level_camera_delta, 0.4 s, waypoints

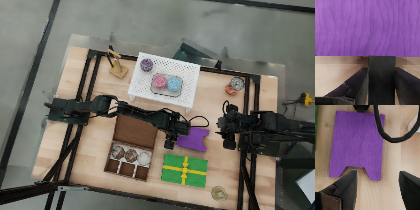R 268 929 156, -46 89 8, 17 0 99, 33. L 93 1124 161, 30 95 -8, -23 -1 -97, 20. Camera 1147, 0 96 27, 100 0 0

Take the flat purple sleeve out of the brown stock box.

R500500500500500500501 L500508499500500499480
